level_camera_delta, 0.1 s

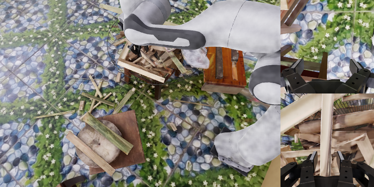R -1 668 499, 12 99 -4, 74 -6 68, 36. L -127 670 -169, 1 100 -3, 79 -2 -61, 85. Camera 987, -2 92 38, 100 2 0

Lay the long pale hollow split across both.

R496505502501503501501
